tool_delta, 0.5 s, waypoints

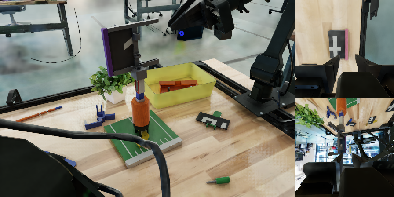R 55 121 462, -89 43 -12, 13 1 -99, 20. L -49 393 81, 20 98 -2, 43 -11 -90, 38. Camera 452, 0 55 83, 100 0 0

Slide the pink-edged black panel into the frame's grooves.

R500500500500500500501 L500500529499500500501
